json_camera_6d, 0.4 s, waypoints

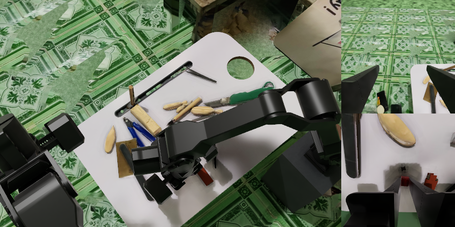R 28 158 913, 2 42 91, 75 -61 26, 12. L -270 59 676, -46 -23 86, 78 -56 27, 86. Camera 911, 0 -43 -90
{"right": {"position": [0.028, 0.158, 0.913], "rotation": [-0.662, -0.674, 0.327, 0.749, -0.610, 0.259], "gripper": 0.012}, "left": {"position": [-0.270, 0.059, 0.676], "rotation": [-0.420, -0.795, -0.438, 0.782, -0.562, 0.270], "gripper": 0.086}}

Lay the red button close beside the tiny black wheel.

{"right": {"position": [0.028, 0.158, 0.913], "rotation": [-0.662, -0.674, 0.327, 0.749, -0.610, 0.259], "gripper": 0.027}, "left": {"position": [-0.270, 0.059, 0.676], "rotation": [-0.420, -0.794, -0.440, 0.781, -0.563, 0.270], "gripper": 0.086}}
